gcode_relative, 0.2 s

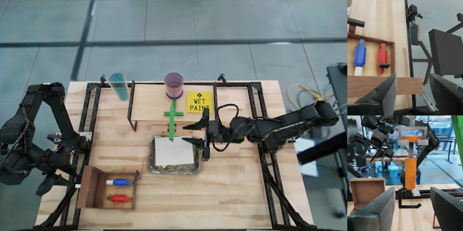R -42 -42 329, 6 100 -1, 100 -6 1, 36. L -193 356 277, -38 -60 -70, -88 1 47, 34. Camera -300 -7 1038, 42 1 -91, 0 -100 -1

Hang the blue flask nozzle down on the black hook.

T1 G91 G1 X0.0 Y0.0 Z0.0 A0.0 B0.0 C0.0 S36.4
T2 G91 G1 X-1.2 Y-3.0 Z-3.5 A0.3 B-1.3 C-0.2 S35.5
